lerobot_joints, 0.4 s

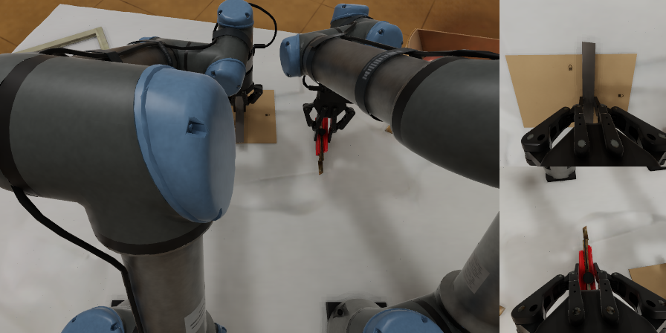R joints -75 -117 -96 -87 101 197, 484 -202 65, -52 6 -85, 11 99 0, 32. L joints -98 -120 -97 -54 90 -9, 600 32 45, 0 0 -100, 1 -100 0, 25. Camera 73 -1 745, 42 0 -91, 1 -100 0
{"right_j1.pos": -74.6, "right_j2.pos": -116.8, "right_j3.pos": -96.0, "right_j4.pos": -87.1, "right_j5.pos": 101.2, "right_j6.pos": 197.5, "right_grip.pos": 37, "left_j1.pos": -97.7, "left_j2.pos": -119.9, "left_j3.pos": -96.5, "left_j4.pos": -53.8, "left_j5.pos": 90.3, "left_j6.pos": -9.4, "left_grip.pos": 28}

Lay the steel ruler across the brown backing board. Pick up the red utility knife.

{"right_j1.pos": -73.1, "right_j2.pos": -112.9, "right_j3.pos": -100.2, "right_j4.pos": -77.2, "right_j5.pos": 98.1, "right_j6.pos": 188.9, "right_grip.pos": 0, "left_j1.pos": -97.8, "left_j2.pos": -121.8, "left_j3.pos": -97.6, "left_j4.pos": -50.7, "left_j5.pos": 90.3, "left_j6.pos": -9.4, "left_grip.pos": 0}
